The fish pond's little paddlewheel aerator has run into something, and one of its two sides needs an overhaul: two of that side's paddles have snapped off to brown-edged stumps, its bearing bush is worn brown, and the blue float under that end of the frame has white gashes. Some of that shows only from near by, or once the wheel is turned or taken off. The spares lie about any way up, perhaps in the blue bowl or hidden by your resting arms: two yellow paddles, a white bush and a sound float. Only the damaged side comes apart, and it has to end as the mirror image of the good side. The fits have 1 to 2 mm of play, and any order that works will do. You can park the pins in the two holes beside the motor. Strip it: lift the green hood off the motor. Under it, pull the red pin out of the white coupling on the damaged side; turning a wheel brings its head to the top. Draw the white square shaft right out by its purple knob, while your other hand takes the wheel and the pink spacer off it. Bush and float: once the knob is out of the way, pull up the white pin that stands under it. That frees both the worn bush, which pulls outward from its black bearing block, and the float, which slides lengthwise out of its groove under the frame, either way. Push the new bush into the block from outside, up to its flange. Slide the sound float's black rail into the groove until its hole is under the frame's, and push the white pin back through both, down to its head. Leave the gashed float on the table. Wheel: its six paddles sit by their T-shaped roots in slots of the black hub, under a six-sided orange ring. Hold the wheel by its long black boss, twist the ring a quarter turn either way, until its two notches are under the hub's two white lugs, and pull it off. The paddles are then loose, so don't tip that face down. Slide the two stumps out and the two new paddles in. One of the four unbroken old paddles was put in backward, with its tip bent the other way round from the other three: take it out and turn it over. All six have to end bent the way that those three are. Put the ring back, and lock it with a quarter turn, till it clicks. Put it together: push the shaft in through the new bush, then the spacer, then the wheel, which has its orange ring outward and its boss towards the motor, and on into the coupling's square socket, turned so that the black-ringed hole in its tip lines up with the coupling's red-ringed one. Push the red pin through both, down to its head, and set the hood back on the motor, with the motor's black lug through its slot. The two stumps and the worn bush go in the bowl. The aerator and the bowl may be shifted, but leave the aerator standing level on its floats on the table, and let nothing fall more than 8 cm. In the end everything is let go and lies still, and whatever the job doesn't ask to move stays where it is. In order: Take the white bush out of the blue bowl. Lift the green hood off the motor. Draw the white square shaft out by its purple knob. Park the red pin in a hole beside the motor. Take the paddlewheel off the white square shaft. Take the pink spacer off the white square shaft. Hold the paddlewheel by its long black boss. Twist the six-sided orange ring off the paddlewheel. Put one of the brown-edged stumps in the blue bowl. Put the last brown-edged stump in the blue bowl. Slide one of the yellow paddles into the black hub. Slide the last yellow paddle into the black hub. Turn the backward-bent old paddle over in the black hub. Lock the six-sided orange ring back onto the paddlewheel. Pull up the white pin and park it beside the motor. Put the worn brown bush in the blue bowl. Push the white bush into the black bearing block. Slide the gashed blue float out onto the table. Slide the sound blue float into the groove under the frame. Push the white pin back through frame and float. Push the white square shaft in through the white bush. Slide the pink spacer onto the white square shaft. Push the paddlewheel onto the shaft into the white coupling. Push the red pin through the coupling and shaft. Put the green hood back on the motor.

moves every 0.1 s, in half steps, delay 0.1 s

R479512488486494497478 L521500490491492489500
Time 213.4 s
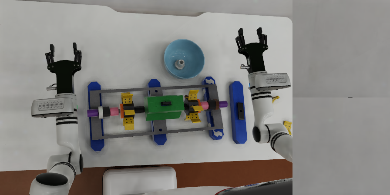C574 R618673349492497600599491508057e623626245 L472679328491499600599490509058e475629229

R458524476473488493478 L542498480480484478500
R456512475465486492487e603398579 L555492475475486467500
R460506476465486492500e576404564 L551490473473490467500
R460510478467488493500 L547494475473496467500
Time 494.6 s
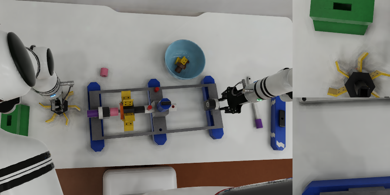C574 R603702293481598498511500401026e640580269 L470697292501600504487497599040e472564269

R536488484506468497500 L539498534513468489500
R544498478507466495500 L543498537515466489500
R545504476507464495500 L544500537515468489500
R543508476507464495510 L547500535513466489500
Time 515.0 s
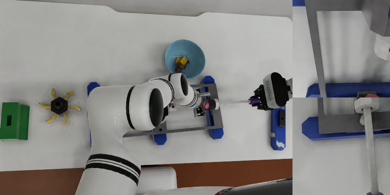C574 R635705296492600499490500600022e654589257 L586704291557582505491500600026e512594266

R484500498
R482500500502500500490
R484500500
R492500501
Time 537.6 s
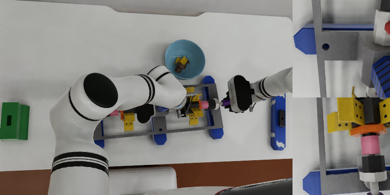C574 R608704294493600501490499600022e644587265 L569705289543590503490501600022e496596268

R486500499
R486500499
R486500499
R484498498
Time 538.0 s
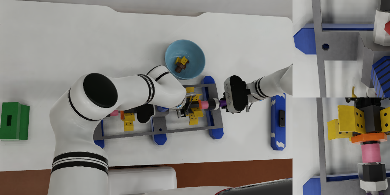C574 R605704294493600501490499600022e642587266 L569705289543590503490501599022e496596268

R488498499
R494500499
hold
hold
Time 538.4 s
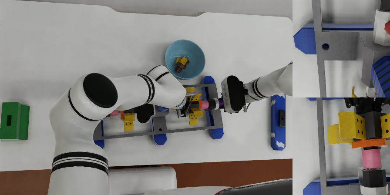C574 R604704294494600501490499600022e641587267 L569705289543590503490501599022e496596268

hold
R498500500500500500514 L500500500500502498514
R498500500500500500514 L500500500500502498510
R498500500500500502512 L498500500500498500508
hold
R504500498
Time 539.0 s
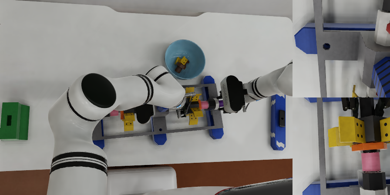C574 R602704294493600501490498599034e641588267 L568705289543590504490501599031e495596268

R506500501
R504500500
hold
hold
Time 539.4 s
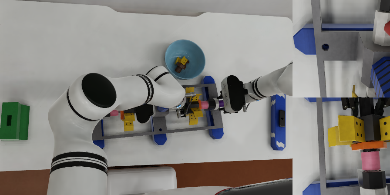C574 R603704294493600501490499600034e642587267 L568704289543590504490501600031e494595269

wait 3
R502466500 L484468498
R504432500 L468434497
R494438536502510500500 L463422504
R486462561502520498500 L465428506
R478478556502520500500 L473446505
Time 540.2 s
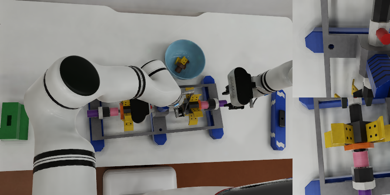C574 R603695297493600501496499600034e642581267 L563693288543590503490501599031e488585271

R460490542502520502500 L479442504506510505500e474460501
R454496540502524502500 L486432501509518507500e480452502
R450496533502518504500 L490438503510516505500
R445496527502522504492 L466458499509520507500
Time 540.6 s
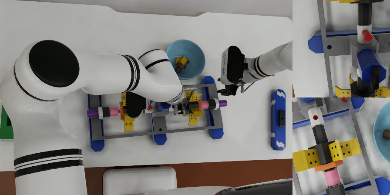C574 R597692307492600504513497599034e636582271 L559681288541591504498497600031e483576272

R435496522502528502492 L442468494511528509500
R446496515502518502495 L450478495507518509500
R451498511502514502500 L448486495505514507526
R449498511502520502500 L439492490507522507526
